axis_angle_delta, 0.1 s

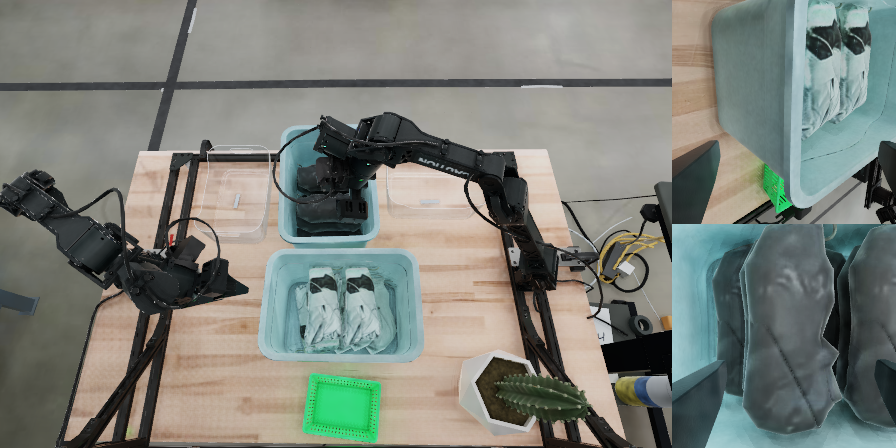R 155 5 190, 8 32 -94, 100 1 8, 74. L -87 220 233, 0 -68 -73, 0 -73 68, 80. Camera -260 7 934, 41 1 -91, 0 -100 -1

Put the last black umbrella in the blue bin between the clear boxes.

right position: -0.7 -2.3 3.8; rotation: 0.94 -0.35 0.00 2.7; gripper: 8.0
left position: 0.0 0.0 0.0; gripper: 8.0
